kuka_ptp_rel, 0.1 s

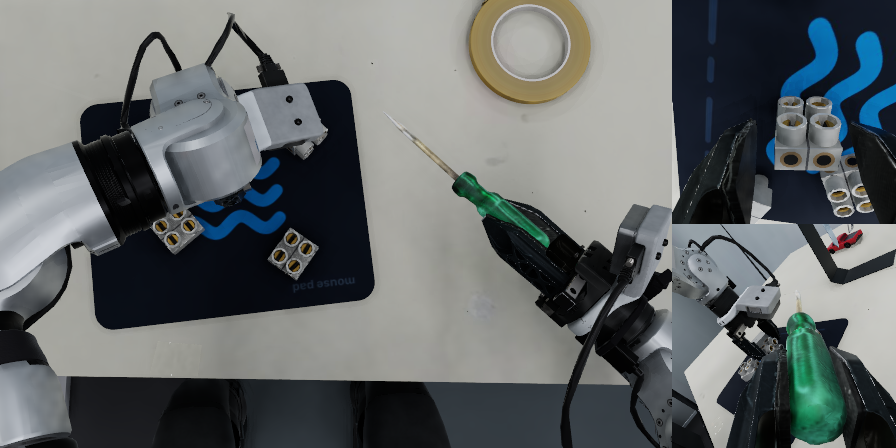R joints 21 -58 -3 -21 82 6 37, 231 -154 120, 69 72 -7, 54 -58 -61, 23. L joints -89 34 -78 9 -39 81 -41, 293 79 28, 0 1 -100, -94 -34 0, 52. Camera 143 4 728, 14 -4 -99, -1 -100 4

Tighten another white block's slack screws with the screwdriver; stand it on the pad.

R: GRIP(0.0)
L: PTP_REL {A1 -0.02, A2 -0.01, A3 -0.13, A4 0.07, A5 -0.05, A6 -0.13, A7 0.04}
L: GRIP(51.7)
